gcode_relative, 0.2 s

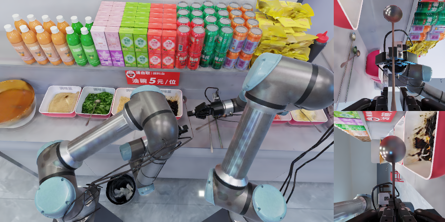R 444 -125 171, -17 98 -14, 3 -14 -99, 5. L 355 -99 170, 42 -91 0, 0 0 100, 23. Camera -132 1 1052, 56 -1 -83, 2 -100 3

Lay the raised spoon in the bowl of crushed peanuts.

T1 G91 G1 X0.0 Y0.0 Z0.0 A0.0 B0.0 C0.0 S0.4
T2 G91 G1 X2.2 Y-4.0 Z0.0 A0.1 B0.0 C0.3 S23.0
